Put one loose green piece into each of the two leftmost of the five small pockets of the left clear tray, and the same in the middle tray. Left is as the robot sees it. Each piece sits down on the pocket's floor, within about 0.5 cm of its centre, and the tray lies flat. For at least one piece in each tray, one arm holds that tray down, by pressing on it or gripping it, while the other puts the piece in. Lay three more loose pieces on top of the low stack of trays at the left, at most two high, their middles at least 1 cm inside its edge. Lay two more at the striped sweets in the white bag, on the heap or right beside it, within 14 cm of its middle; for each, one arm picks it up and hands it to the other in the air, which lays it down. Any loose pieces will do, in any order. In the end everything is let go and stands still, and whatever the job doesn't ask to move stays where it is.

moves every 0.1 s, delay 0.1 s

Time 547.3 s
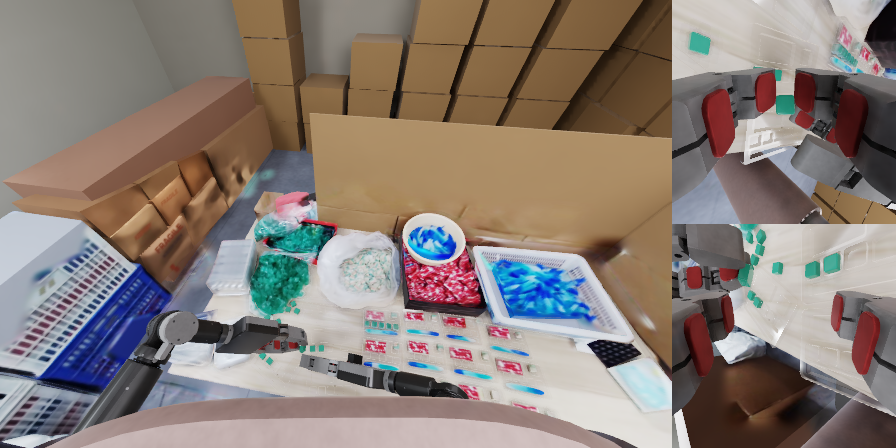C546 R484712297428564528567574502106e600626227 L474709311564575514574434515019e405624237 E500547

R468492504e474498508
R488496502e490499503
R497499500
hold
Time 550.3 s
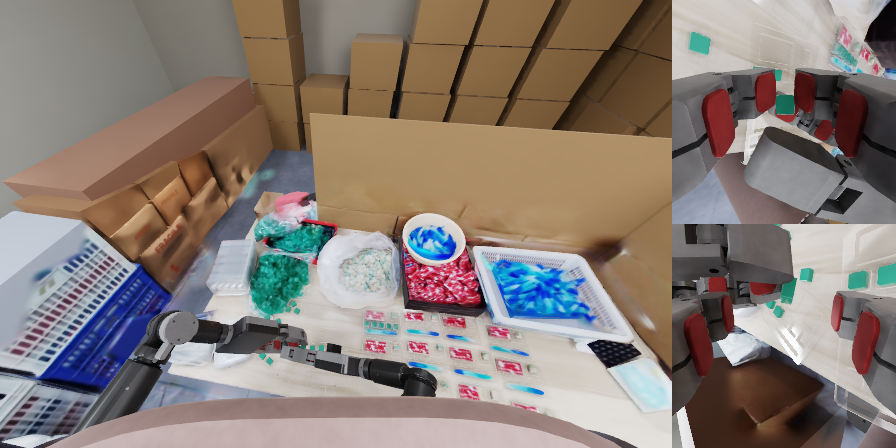C546 R471709301427563527566575503106e589625235 L474709311564575514574434515019e405624237 E500547

hold
hold
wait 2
R501500502e503500504
R503501505e503500506
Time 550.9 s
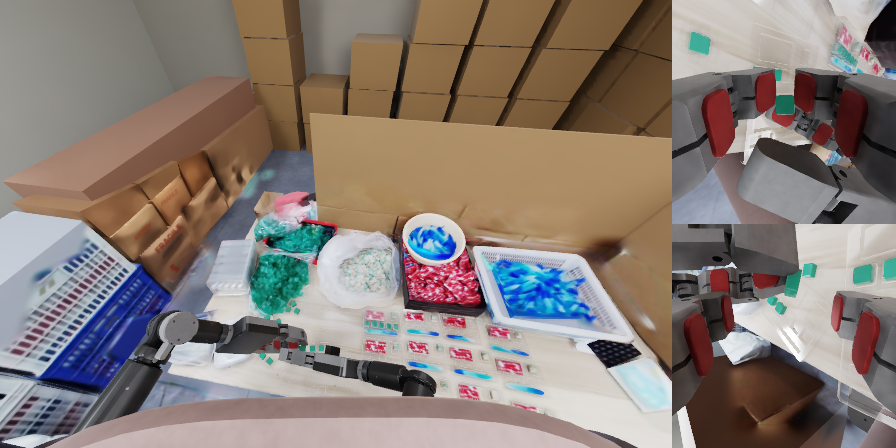C546 R471709301427563527566575503106e588625234 L474709311564575514574434515019e405624237 E500547

R504502505e502500504
R502501503e500500502
hold
hold
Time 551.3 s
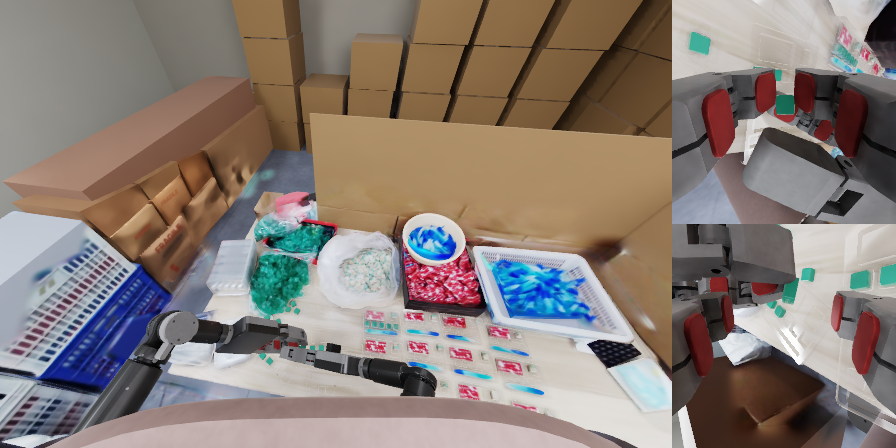C546 R471709302427563527566575503106e589625236 L474709311564575514574434515019e405624237 E500547

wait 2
R500500500500499501460
R500500500500499501460
R501501500500500500478
R500500499500500500484e495499495
